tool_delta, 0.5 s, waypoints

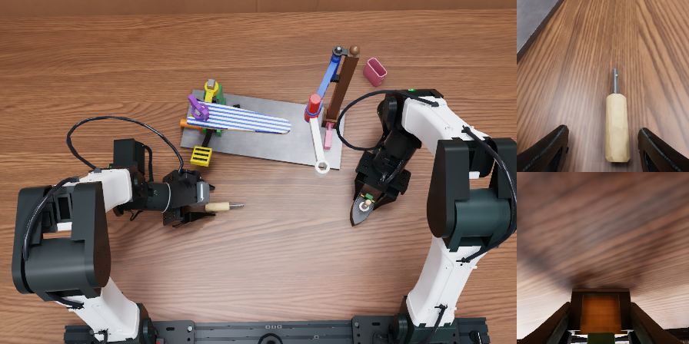R 231 891 247, -24 86 -45, 88 0 -48, 40. L -101 891 241, 82 57 8, 8 3 -100, 51. Camera 912, 0 95 33, 100 0 0

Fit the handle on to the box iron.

R500500500500500500460 L498509506497500499501
